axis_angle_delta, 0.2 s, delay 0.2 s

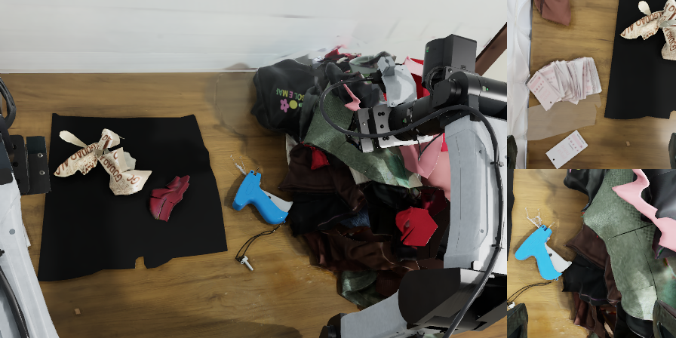R 303 -307 314, 48 -4 -87, 4 -100 7, 83. L 278 279 313, 49 0 -87, 1 -100 1, 98. Camera -102 201 872, 49 -38 -78, -28 -92 27

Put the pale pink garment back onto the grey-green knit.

right position: 0.5 0.3 -0.1; rotation: 0.20 -0.68 -0.71 1.5; gripper: 8.4
left position: 0.0 0.0 0.0
